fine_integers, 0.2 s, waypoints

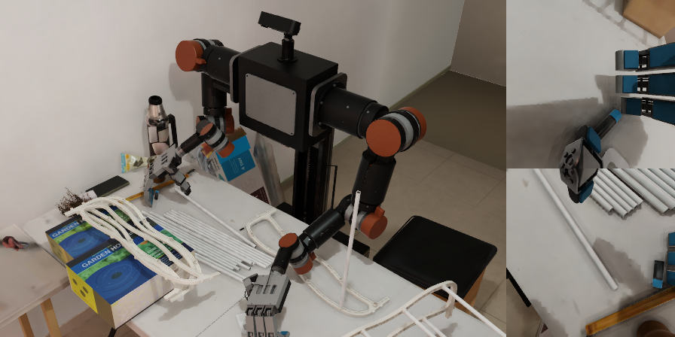R 311 -287 69, -36 40 -84, -14 87 47, 142, tips -102 -35 149, -165 -202 126, -135 -219 125, -106 -237 122. L 569 402 28, -15 32 -94, 65 75 15, 36, tips -100 62 138, -103 121 138, -68 123 129, -40 134 122. Camera 1417 1106 1380, -62 -55 -56, -67 75 0
31148,-28659,6881,3157,-27225,-6550,14195,-10234,-3456,14921,-16492,-20182,12603,-13500,-21930,12457,-10559,-23725,12248,56872,40151,2810,-9683,-26949,-3716,3618,-10043,6167,13791,-10279,12113,13797,-6798,12291,12905,-3958,13397,12178

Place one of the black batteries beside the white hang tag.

31328,-28578,6964,2821,-27302,-6620,14199,-10174,-3504,14911,-16492,-20182,12602,-13485,-21910,12471,-10509,-23651,12299,56847,40152,2682,-9574,-26973,-3694,5344,-10060,6185,13781,-10331,12194,13830,-7475,13470,13522,-4547,14527,12898
